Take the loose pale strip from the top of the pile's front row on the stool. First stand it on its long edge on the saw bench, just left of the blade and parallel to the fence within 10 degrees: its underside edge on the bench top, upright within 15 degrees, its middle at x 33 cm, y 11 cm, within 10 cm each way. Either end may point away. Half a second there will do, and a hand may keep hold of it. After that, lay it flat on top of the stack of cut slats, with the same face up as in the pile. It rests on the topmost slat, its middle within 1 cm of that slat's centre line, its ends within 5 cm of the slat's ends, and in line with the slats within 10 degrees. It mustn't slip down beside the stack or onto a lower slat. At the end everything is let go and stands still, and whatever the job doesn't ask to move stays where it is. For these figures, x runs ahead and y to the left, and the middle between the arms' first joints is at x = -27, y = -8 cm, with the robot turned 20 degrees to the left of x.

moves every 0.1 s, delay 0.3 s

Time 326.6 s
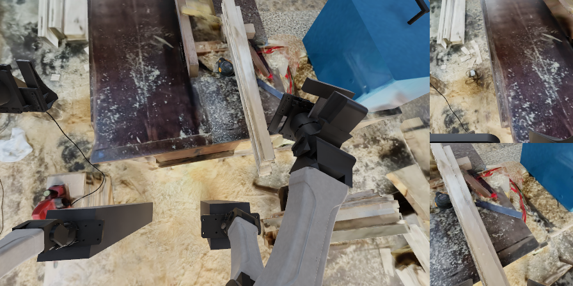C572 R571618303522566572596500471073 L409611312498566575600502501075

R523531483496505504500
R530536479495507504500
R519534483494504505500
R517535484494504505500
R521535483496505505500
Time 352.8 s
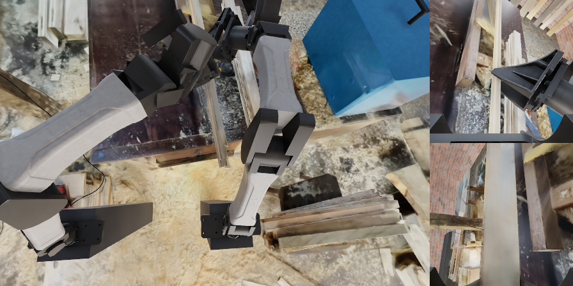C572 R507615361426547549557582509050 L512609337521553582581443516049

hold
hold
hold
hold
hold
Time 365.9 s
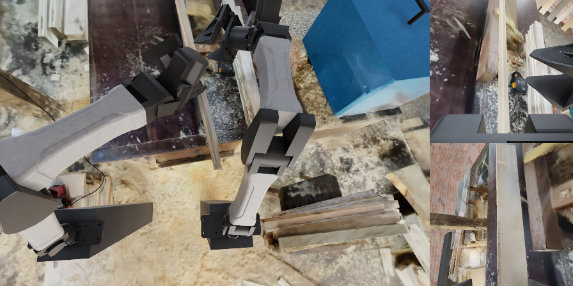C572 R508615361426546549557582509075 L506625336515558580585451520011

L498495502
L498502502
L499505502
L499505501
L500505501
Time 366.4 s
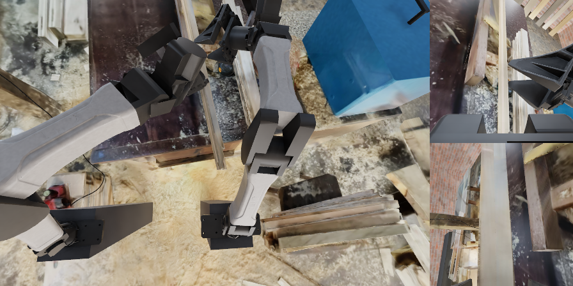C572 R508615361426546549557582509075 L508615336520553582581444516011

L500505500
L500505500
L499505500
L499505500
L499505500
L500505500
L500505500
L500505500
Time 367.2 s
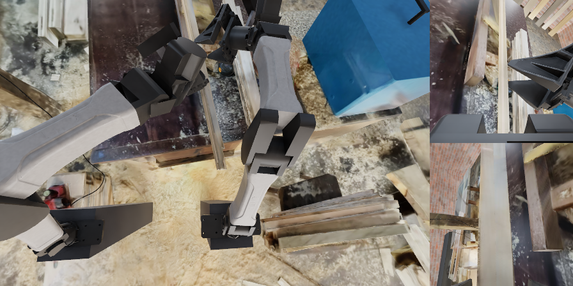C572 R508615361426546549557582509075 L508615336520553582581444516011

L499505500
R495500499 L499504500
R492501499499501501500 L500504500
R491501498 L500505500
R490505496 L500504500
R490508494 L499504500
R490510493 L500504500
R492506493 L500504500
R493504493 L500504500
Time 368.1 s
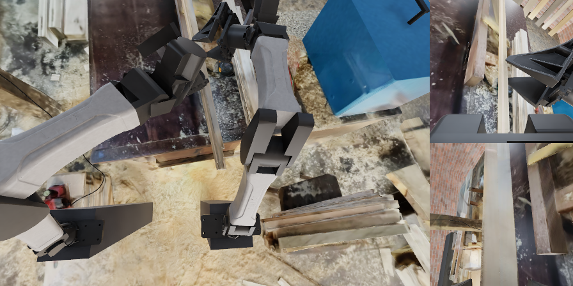C572 R506615362426545549556582510075 L508615336520553582581444516011

R493502493 L499504500
R495501493 L499504500
R496499492 L500504500
R497496493 L500504500
R498496493 L500504500
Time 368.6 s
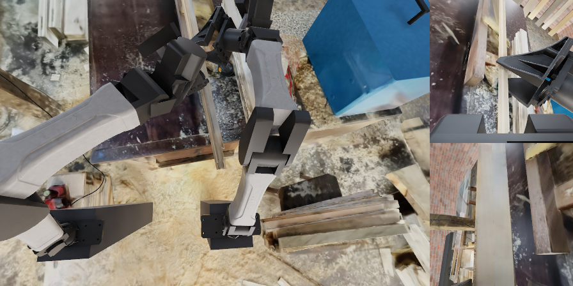C572 R503618362426546549556582508075 L508615336520553582581444516011

R498496493 L500504500
R497496493 L500504500
R497496495 L499504500
R498497497 L499503500
L499502500
R501502500
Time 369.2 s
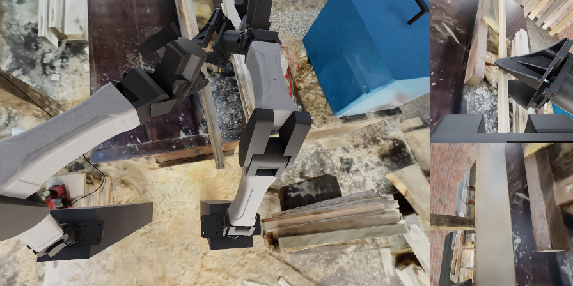C572 R503618361426546549556582507075 L508615336520553582581444516011

R501502500
hold
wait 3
R500501500500500500460
R500501500500500500460
R500501500500500500460
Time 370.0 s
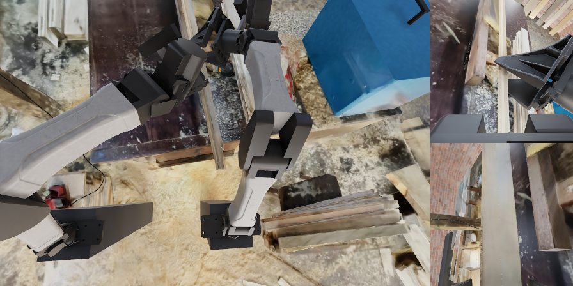C572 R502617360426546549557582508075 L508616336520553582582445516011

R500499500500499501460
R500499500500499501460
R500499500501499501460
hold
hold
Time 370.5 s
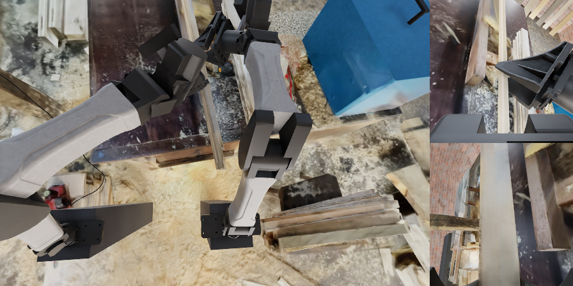C572 R502618360427547549557582507051 L508616336520553582582445516011

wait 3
L501500499500500500536
L501500499500500499536
L500500500500500499531
L500501499499500500509
L500501498
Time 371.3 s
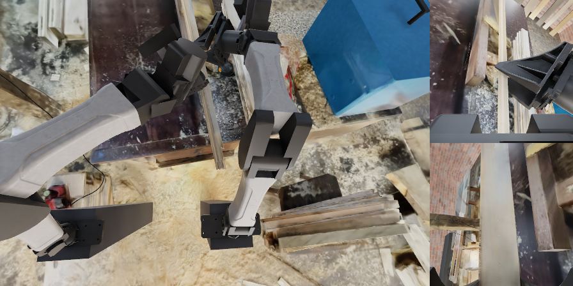C572 R502618360426546549557582508051 L508616336520553582582445516027

hold
hold
hold
hold
L499494496
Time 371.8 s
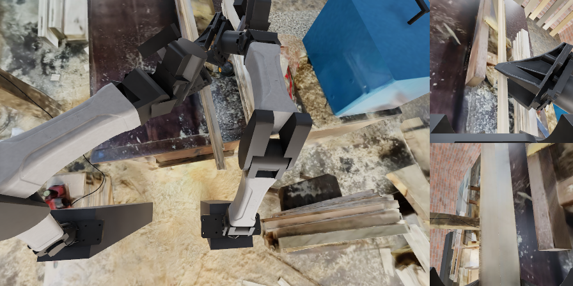C572 R502618360426546549556582508051 L508616336520553582582445516047

L497490492
R505501502500501498490 L493480484
R510503503501501497490 L489471477
R519507506503501492490 L487462471502500497500
R529509510505501487490 L487459469503500497500
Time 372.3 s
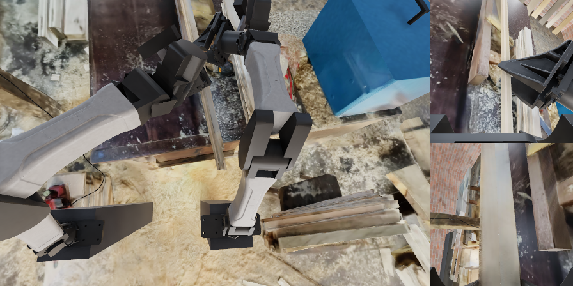C572 R502618360426546549556582508051 L507617335518555581583447518047

R536508516509502482490 L488465472503500497500
R538508521513503478490 L488474474
R537510520512503475490 L490485481
R535511519511503474490 L492491485
R535511519511503474490 L495495491
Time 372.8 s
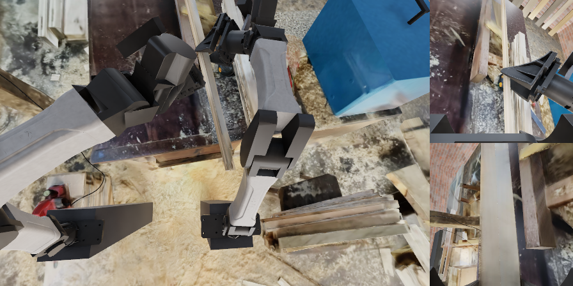C572 R508619360430552550564576512051 L503604326520553582581444516047

R537512519511503473490 L496498493
R538512518510503473490 L497497494
R540511518510503472490 L497497494
R543514519509504472490 L497497494
R546517519509504472490 L497497494
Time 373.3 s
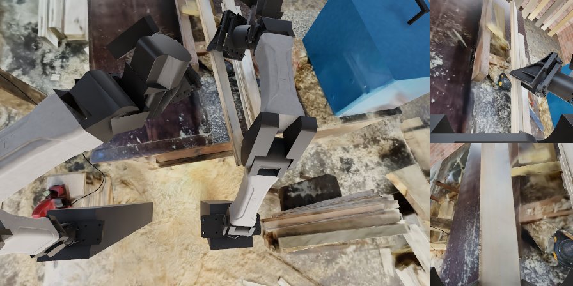C572 R518621365447561558583553520051 L501601323520553582581444516047

R546521520507504474490 L498497495
R545526516504504477490 L498497497
R540532511500505481490
R535532509498504484490
R528531505497504487490
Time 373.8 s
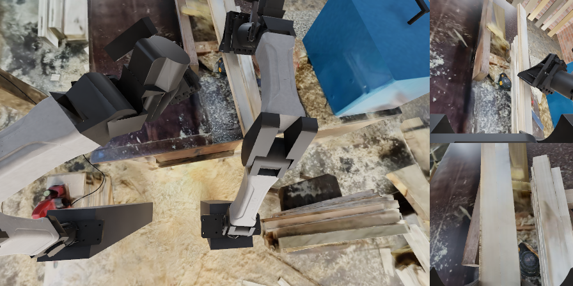C572 R528623370464565567593527524051 L501601321520553582581444516047

R525528504497503489490
R522524504497503490490
R521523503497503491490
R521523504497503491490
R521522504498503492490
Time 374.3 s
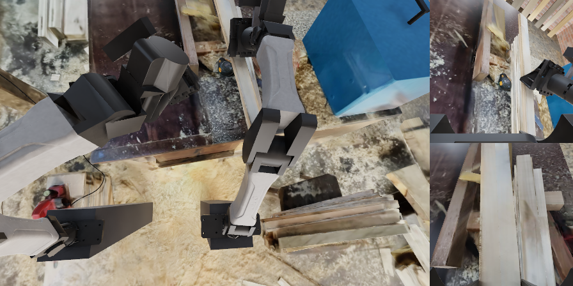C572 R537629373476568569597511523051 L500601321520553583581444516047

R521522503498504492490
R520521502497504492490
R517521500496503493490
R515519500496503494490
R513517500496503495490
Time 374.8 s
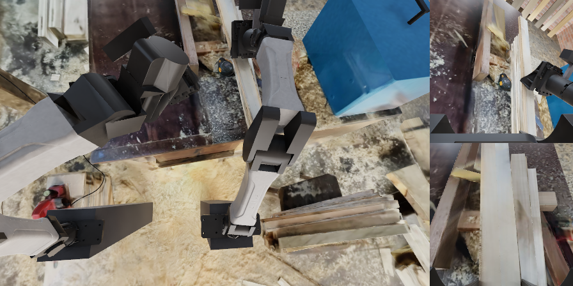C572 R540631375480568570597506522051 L500601321520553583581444516047

R513516499497503496490
R513515499497503496490
R513515499497503496490
R511513499497502496490
R508511499497502497490
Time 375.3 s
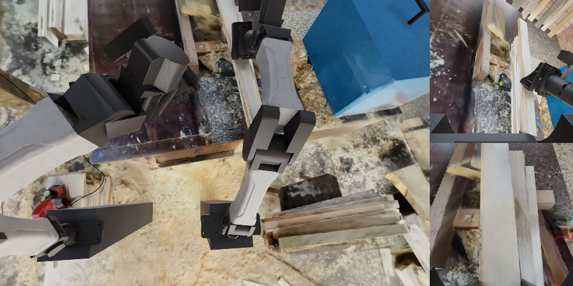C572 R541632375482569570597504522051 L500601321520553583581444516047

R504506499
hold
R499498500
R498497500
R498497500
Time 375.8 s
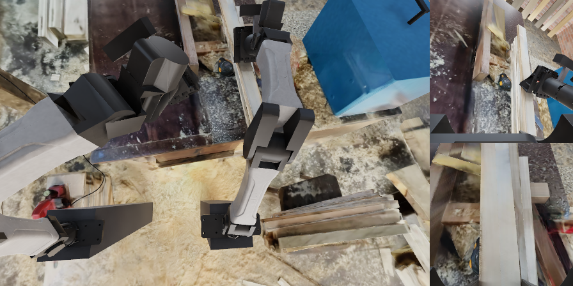C572 R545636375486572568598501519051 L500601321520553583581444516047

R498497501
R499497501
R498497501
R498497501
R499497501
R499497501
R499497501
R499497501
R499497501
R499497501
R499497501
R500497501
R503498502
R505499502
R506499502501501501490
R508502502
R511503503
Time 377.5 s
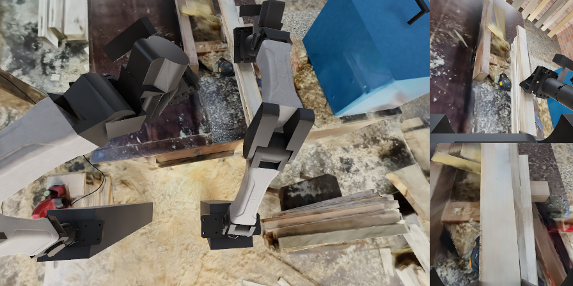C572 R545637374486572568598501519051 L500601321520553583581444516047

R511504503
R511505503501502501490
R510506504
R509506504
R508510502
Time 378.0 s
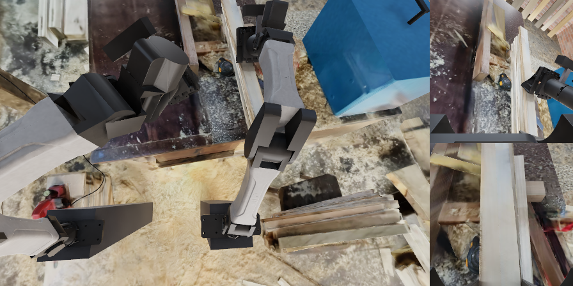C572 R547636374487572568598501518051 L500601321520553583581444516047

R508512502
R506512502
R505516500
R503520499
R502523497497500501490
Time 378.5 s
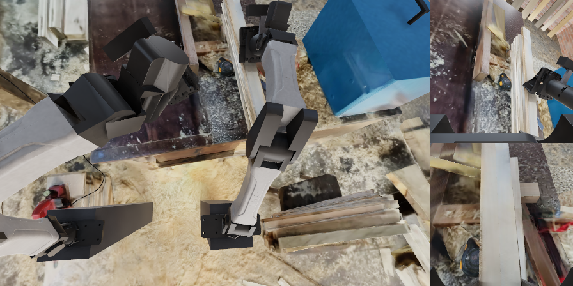C572 R549636375488571570599501516051 L500601321520553582581444516047

R502527495496500501490
R502529494495500501490
R502527495496500501490
R502527495496500501490
R502527495496500501490
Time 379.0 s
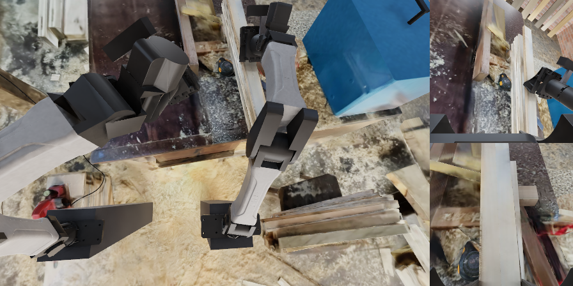C572 R550637377488569571599500516051 L500601321520553582581444516047

R502527494496500501490
R502528494496500501490
R502529494496500501490
R502527494496500501490
R502527494496500501490
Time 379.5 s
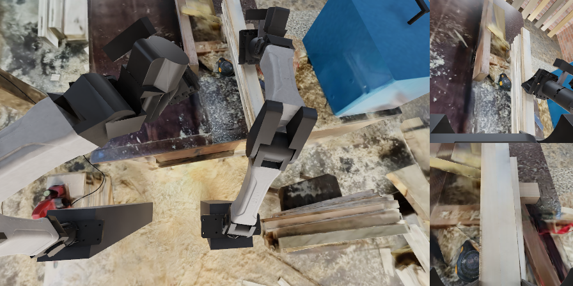C572 R550640377488569571599500516051 L500601321520553582581444516047

R502528494496500501490
R502528494496501501490
R502529494496501501490
R502531493495501501490
R501532492494501502490
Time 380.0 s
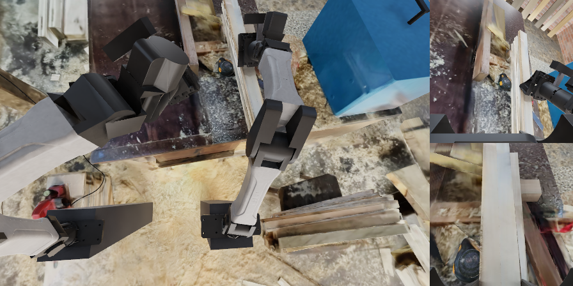C572 R550643377488569571599499517051 L500601321520553582581444516047

R501535491494501502490
R501538491494501502490
R500500500500500500490
R500500500500500500490
hold
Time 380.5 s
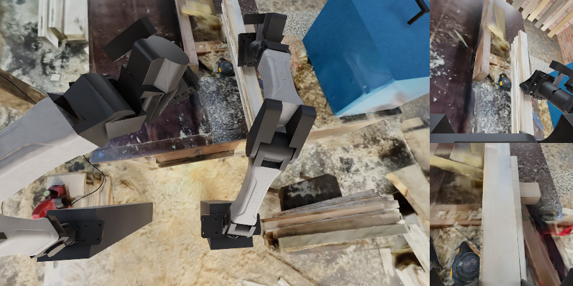C572 R550643378488567573599498517051 L500601321520553582581444516047

hold
hold
R500501500500500500519
R500501500500500500519
R500501500500500500518
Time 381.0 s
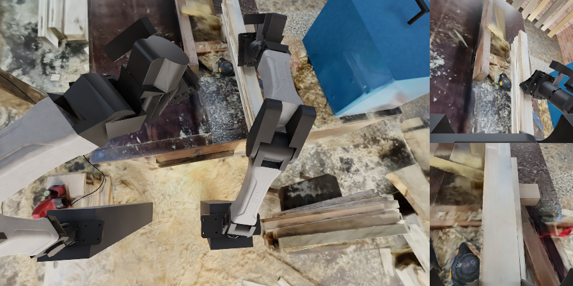C572 R550643378488567574599498517051 L500601321520553582581444516047

hold
hold
hold
hold
hold
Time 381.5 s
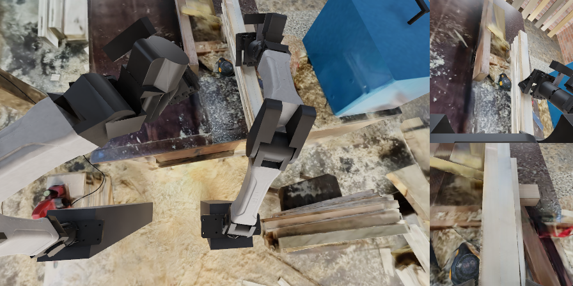C572 R550643379489567574599498517068 L500601321520553582581444516047

R500496498
R501491496
R502478489
R504464482
R506451477
R509440475505500500500
R509448478505500499500
R506464481503500499500
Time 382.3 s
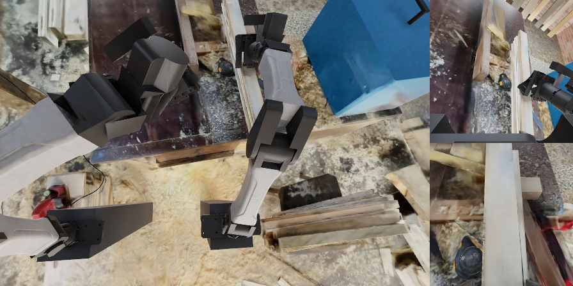C572 R550641375488570571599500517068 L500601321520553582581444516047

R503486486
R501499489
R501502490
R501502490
R501502490
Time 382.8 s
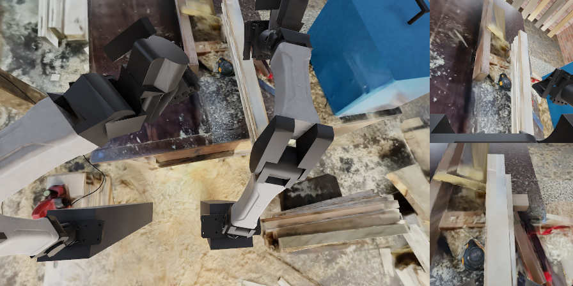C572 R552625370489565575599498516068 L500601321520553582581444516047

R501501492
R502499495
R501498497
R500499498
hold
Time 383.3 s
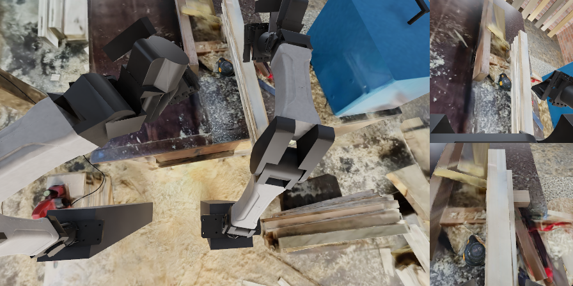C572 R552626369489567574599498517068 L500601321520553582581444516047

hold
hold
hold
hold
hold
